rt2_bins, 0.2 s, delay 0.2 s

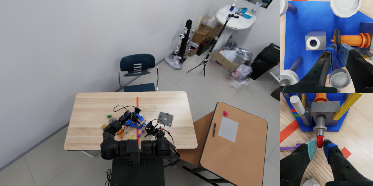R 269 -78 41, 54 56 -63, 70 -71 -3, 9. L 345 7 60, 18 -30 -94, -70 -71 9, 6. Camera -172 -30 1359, 53 0 -85, -1 -100 -1

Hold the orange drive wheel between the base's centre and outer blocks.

0 131 130 128 127 128 128 255 128 128 128 128 128 128 255
